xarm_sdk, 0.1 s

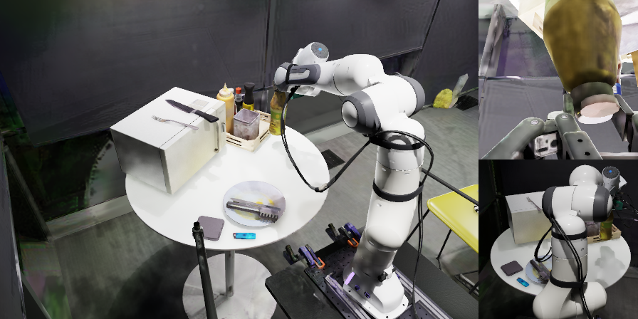R 737 -123 318, 67 -4 -74, 7 100 0, 37. Camera -372 732 1031, 67 -39 -63, -50 -86 0
arm.set_servo_cartesian([736.6, -122.8, 318.0, 179.7, 42.1, 175.9])
arm.set_gripper_position(350)

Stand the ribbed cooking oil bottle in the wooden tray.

arm.set_servo_cartesian([783.0, -142.5, 320.6, 179.9, 42.0, 171.6])
arm.set_gripper_position(0)
